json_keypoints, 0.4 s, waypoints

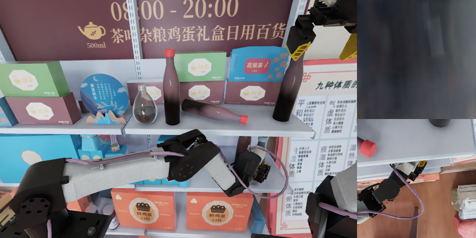R 278 -299 258, 46 -1 -89, -1 -100 0, 94. L 423 -287 -192, 81 -54 -21, -56 -83 -2, 60. Camera -152 -37 311, 87 13 -47, 13 -99 -3
{"right": {"points": [223.5, -298.7, 365.1, 279.0, -242.2, 258.4, 278.0, -356.6, 258.6]}, "left": {"points": [325.3, -222.1, -166.7, 400.8, -320.2, -192.7, 445.2, -253.8, -191.4]}}

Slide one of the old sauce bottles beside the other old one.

{"left": {"points": [325.5, -221.7, -166.7, 411.6, -303.6, -192.5, 433.8, -271.1, -191.9]}}
